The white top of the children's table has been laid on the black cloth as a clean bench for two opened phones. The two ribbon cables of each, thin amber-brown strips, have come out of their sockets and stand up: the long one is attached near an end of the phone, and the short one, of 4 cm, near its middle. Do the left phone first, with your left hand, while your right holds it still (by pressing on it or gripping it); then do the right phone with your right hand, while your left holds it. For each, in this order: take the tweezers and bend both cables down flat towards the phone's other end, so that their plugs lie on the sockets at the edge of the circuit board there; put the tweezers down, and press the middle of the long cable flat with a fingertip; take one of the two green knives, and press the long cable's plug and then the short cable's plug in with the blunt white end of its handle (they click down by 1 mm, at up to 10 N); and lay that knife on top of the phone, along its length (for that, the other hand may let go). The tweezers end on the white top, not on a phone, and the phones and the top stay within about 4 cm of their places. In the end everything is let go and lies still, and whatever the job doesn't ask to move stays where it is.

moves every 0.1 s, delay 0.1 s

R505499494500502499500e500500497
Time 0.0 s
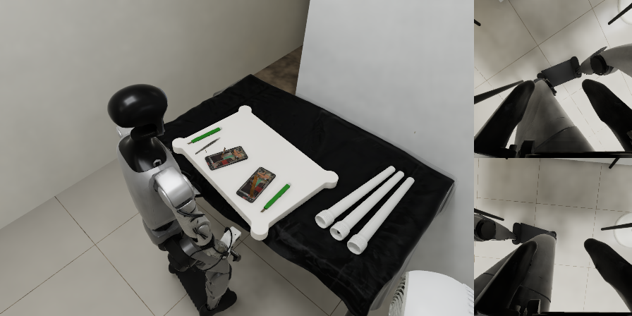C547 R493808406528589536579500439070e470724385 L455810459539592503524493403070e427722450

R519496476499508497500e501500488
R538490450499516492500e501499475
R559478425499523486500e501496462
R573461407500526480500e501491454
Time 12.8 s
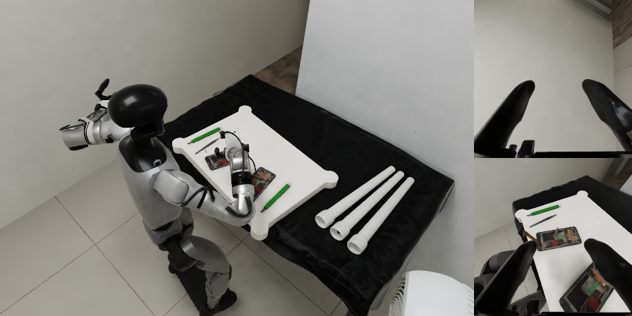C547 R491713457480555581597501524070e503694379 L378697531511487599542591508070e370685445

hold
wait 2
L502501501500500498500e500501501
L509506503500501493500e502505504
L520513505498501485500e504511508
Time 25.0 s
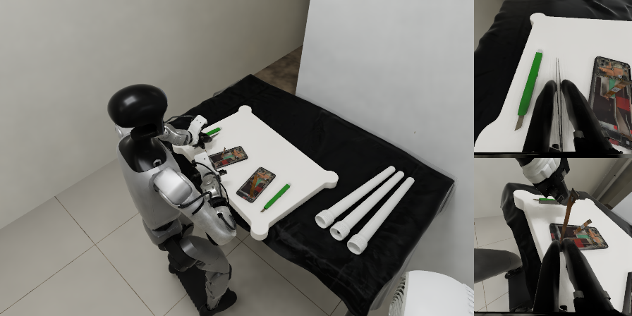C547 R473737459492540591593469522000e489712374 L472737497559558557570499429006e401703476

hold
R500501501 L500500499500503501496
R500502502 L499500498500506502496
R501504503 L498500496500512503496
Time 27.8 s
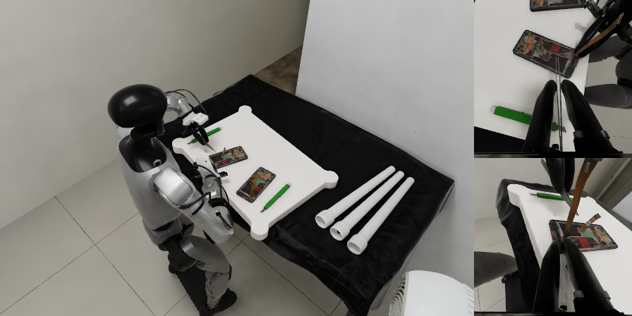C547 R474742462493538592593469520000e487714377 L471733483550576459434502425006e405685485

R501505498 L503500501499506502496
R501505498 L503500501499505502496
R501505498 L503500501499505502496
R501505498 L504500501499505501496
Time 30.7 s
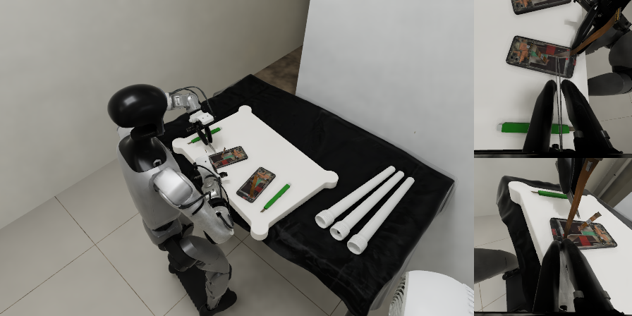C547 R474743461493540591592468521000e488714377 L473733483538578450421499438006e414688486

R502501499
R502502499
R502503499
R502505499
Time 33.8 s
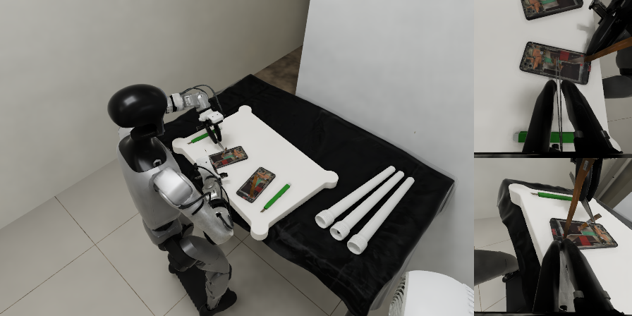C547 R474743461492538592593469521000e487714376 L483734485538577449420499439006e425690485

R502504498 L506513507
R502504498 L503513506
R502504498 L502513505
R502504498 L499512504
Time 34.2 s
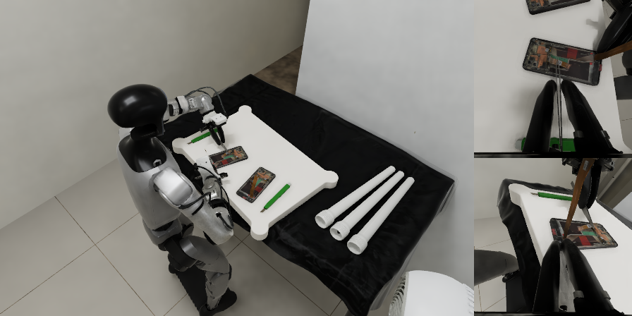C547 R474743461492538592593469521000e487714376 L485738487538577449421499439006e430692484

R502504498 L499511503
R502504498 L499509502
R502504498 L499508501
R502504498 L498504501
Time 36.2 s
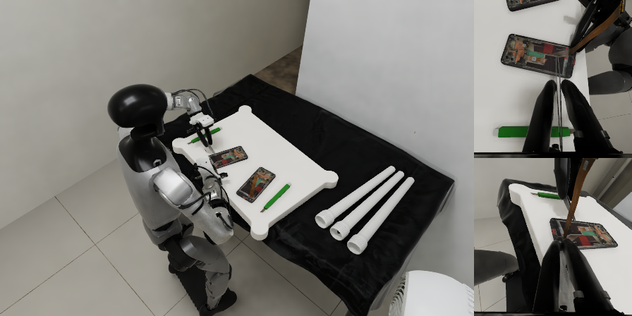C547 R474743461492538592593469521000e487714376 L472735482536578450420498440006e415685487

R502504498 L488497494
R502504498 L487497494
R502504498 L487496494
R502504498 L488495493
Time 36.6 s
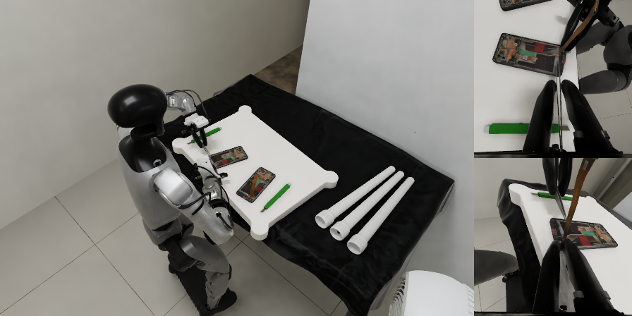C547 R474743461492538592593469521000e487714376 L468734479536578450420498440006e410683486

R502504498 L489495492
R502504498 L492495490
R502504498 L495495489
R502504498 L500496488
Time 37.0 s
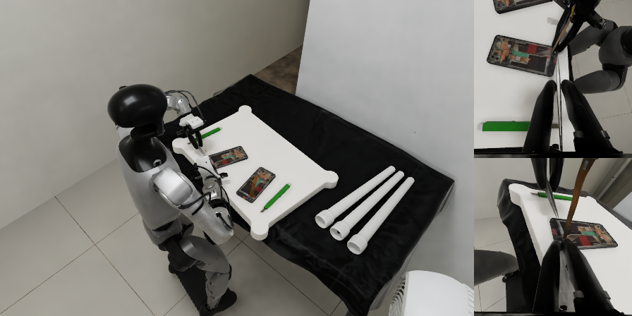C547 R474743461492538592593469521000e487714376 L464733476537578449420499440006e406680486

R502504498 L503498489
R502504498 L507500493
R502504498 L510501497
R502504498 L512503502
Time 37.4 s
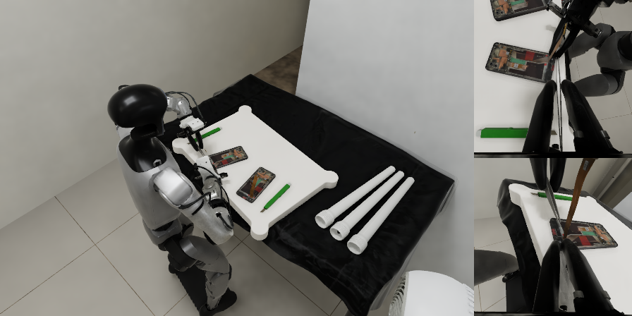C547 R474743461492538592593469521000e487714376 L466732472537578449420499440006e406680486

R502504498 L512505506
R502504498 L512507508
R502504498 L512507509
R502504498 L511507509
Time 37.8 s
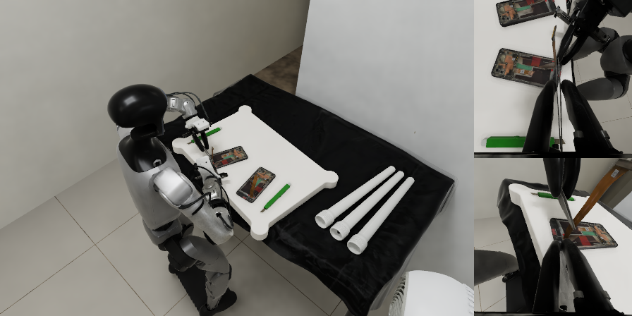C547 R474743461492538592593469521000e487714376 L471732473537577448420499440006e410683487

R502504498 L511507509
R502504498 L511508509
R502504498 L512508510
R502504498 L512507510
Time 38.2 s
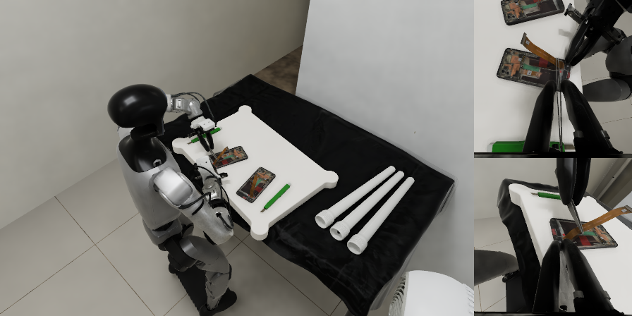C547 R474743461492538592593469521000e487714376 L476734475537577448420498440006e415685487

R502504498 L512506510
R502504498 L512507509
R502504498 L512507509
R502504498 L511507509
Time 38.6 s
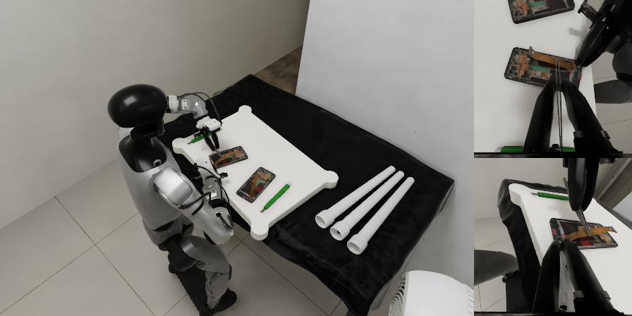C547 R474743461492538592593469521000e487714376 L481736477538577449420499439006e420688487

R502504498 L511507509
R502504498 L509508508
R502504498 L507509507
R502504498 L504509506
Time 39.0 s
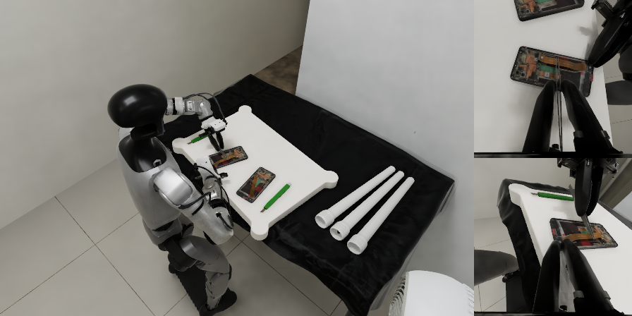C547 R474743461492538592593469521000e487714376 L485739479538577449421499439006e426690486

R502504498 L502509504
R502504498 L501507503
R502504498 L501506502
R502504498 L500503502
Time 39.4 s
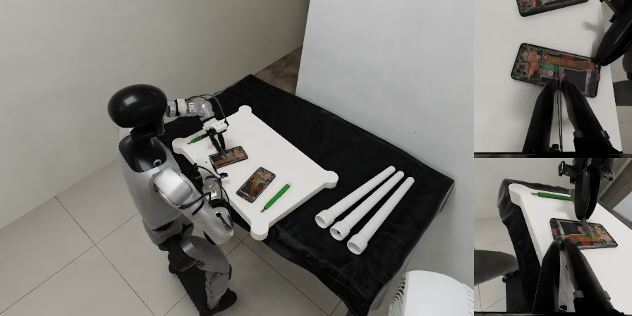C547 R474743461492538592593469521000e487714376 L486741480538577449421499439006e427691485

R502504498 L499500501
R502504498 L498495502
R502504498 L498490502
R502504498 L499486503
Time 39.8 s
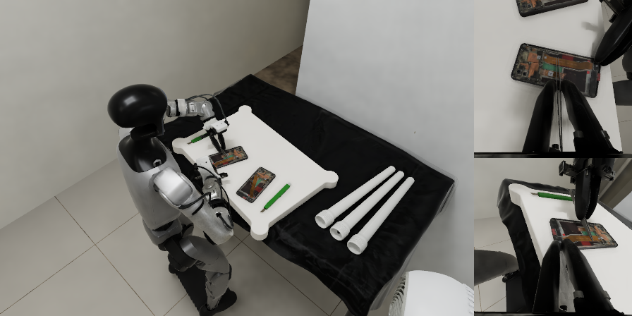C547 R474743461492538592593469521000e487714376 L486740480537578449420499439006e427691485

R502504498 L500484502
R502504498 L501484501
R502504498 L501485501
R502504498 L501490501
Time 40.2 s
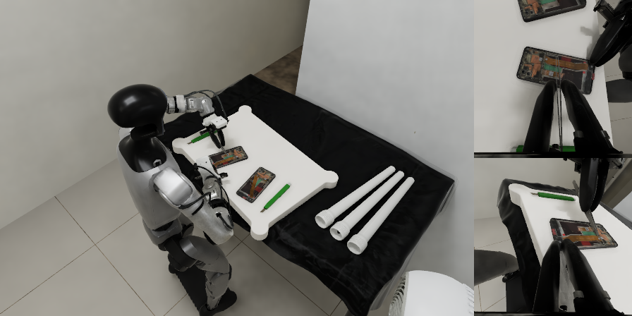C547 R474743461492538592593469521000e487714376 L486735481537578450420499440006e427688486

R502504498 L501493501
R502504498 L501496502
R502504498 L501496502
R502504498 L501496502
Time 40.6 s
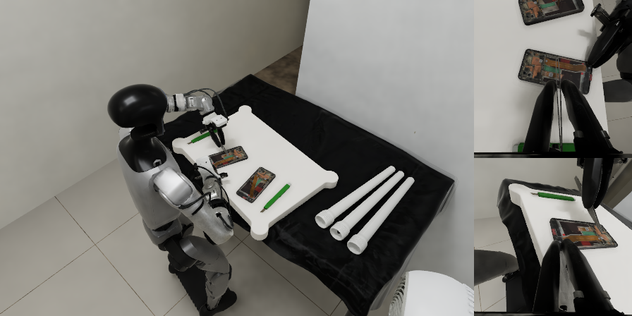C547 R474743461492538592593469521000e487714376 L486734480536578450420498440006e426688486

R502504498 L501497502
R502504498 L500498501
R502504498
R502504498
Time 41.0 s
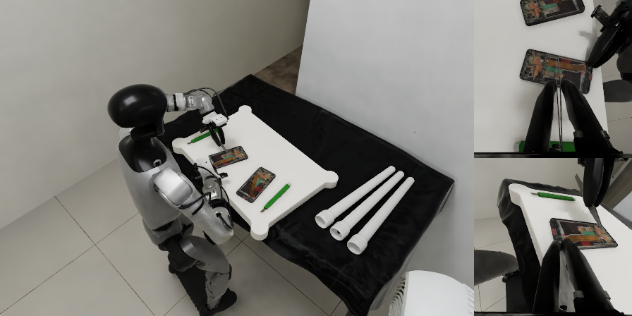C547 R474743461492538592593469520000e487714376 L486733481537578450420499439006e426687486

R502504498
R502504498
R502504498
R502504498
R502504498
R502504498
R502504498 L502500500499498500496
R502504498 L504501499499497499496
R502504498 L508501498499494498496
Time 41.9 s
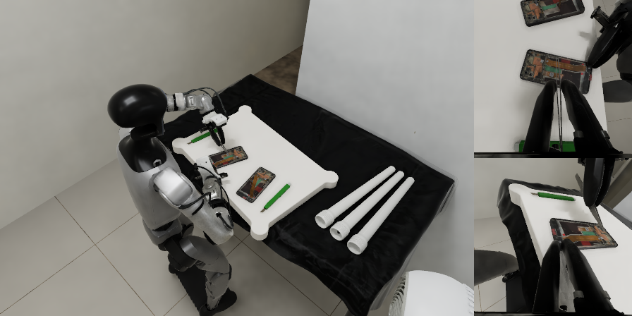C547 R474743461492538592593469520000e487714376 L486733481537578450421499439006e426687486

R502504498 L512502496499491498496
R502504498 L514503495499489498496
R502504498 L516504494499488498496
R502504498 L516504493499489497496
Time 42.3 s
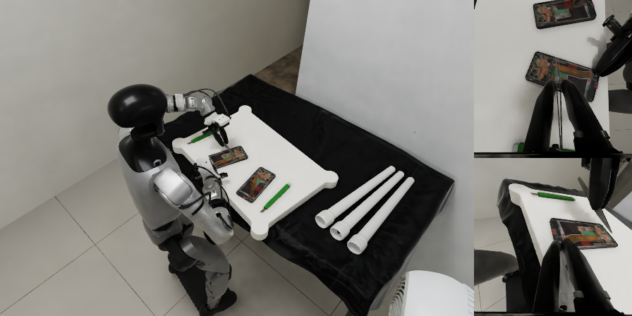C547 R474743461492538592593469520000e487714376 L490733481545577454428500430006e426688486

R502504498 L516503494499488497496
R502504498 L516502495498488497496
R502504498 L517502494498488497496
R502504498 L517503494498488497496
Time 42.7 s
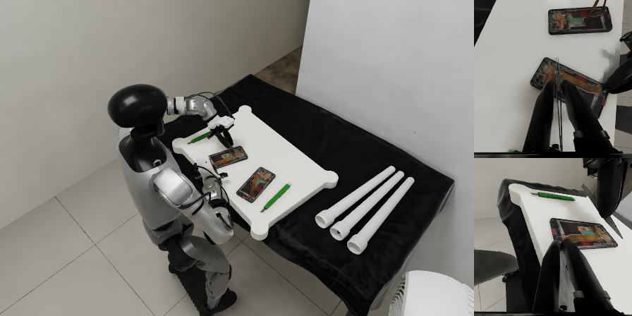C547 R474743461492538592593469520000e487714376 L496734479555574462441502419006e427690485

R502504498 L516503495499487497496
R502504498 L516502495499487497496
R502504498 L516502495499487496496
R502504498 L516502494499487496496
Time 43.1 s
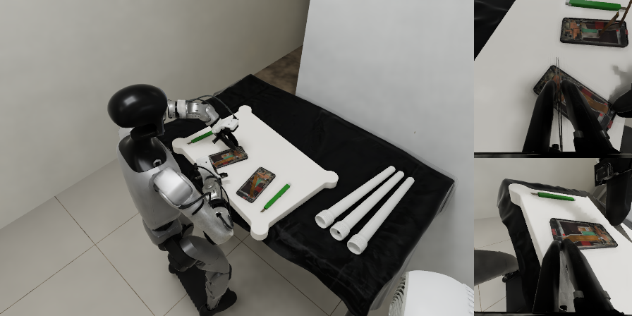C547 R474743461492538592593469520000e487714376 L502735478563572471455503411006e428693484

R502504498 L516502495499487496496
R502504498 L516501495499488497496
R502504498 L516501495499488497496
R502504498 L516502495499487497496
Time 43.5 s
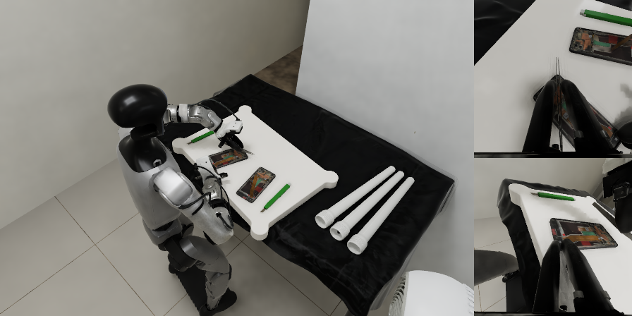C547 R474743461492538592593469520000e487714376 L506736478569569479468504405006e430696483

R502504498 L516503495499487496496
R502504498 L516502495499487496496
R502504498 L516502496499487496496
R502504498 L516502496499486497496
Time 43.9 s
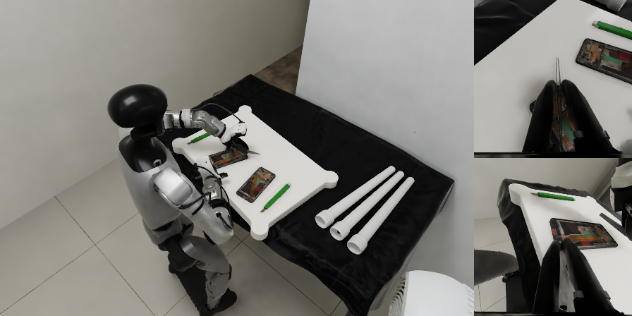C547 R474743461492538592593469520000e487714376 L513736476575565491485503401006e433700479

R502504498 L515503497499486497496
R502504498 L515504496499487497496
R502504498 L514505497500487496496
R502504498 L515505496500487496496
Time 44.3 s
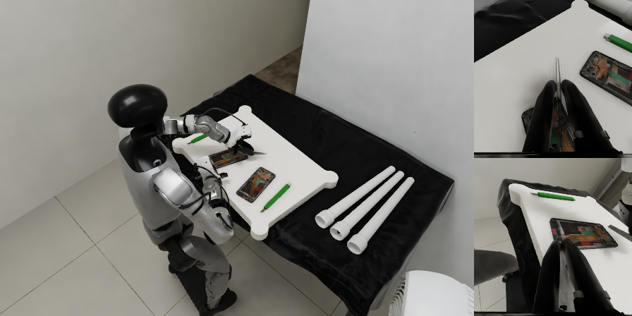C547 R474743461492538592593469520000e487714376 L517738475578563503502502400006e437704474

R502504498 L516503497500487496496
R502504498 L516503497500487496496
R502504498 L515504497500487496496
R502504498 L516503497501488496496
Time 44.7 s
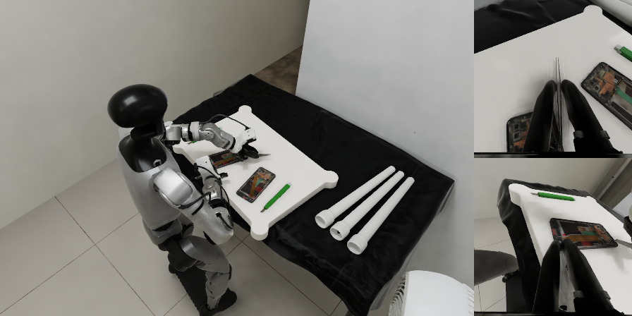C547 R474743461492538592593469520000e487714376 L522740475578561513517500401006e441707469

R502504498 L515504497501489496496
R502504498 L513505498502491497496
R502504498 L511504497502493497496
R502504498 L508505497503497498496
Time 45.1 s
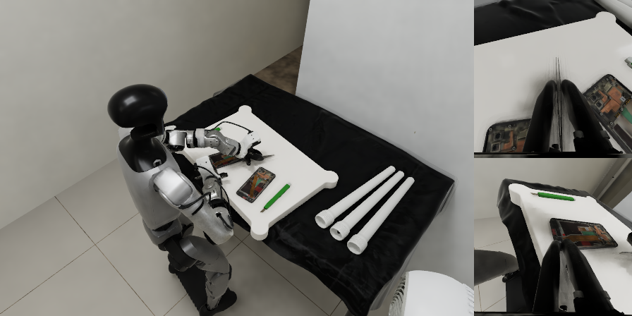C547 R474743461492538592593469520000e487714376 L526743475577559525532498405006e445708464

R502504498 L505506496503500498496
R502504498 L505504494503502498496
R502504498 L505503492503503498496
R502504498 L504503491502503499514
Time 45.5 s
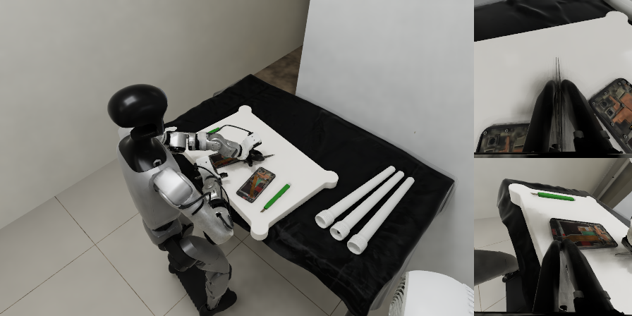C547 R474743461492538592593469520000e487714376 L526745477577558528536498407006e446708462

R502504498 L502503491502503500514
R502504498 L501503491502503501511
R502504498 L500503492502503501500
R502504498 L500502492502503501500
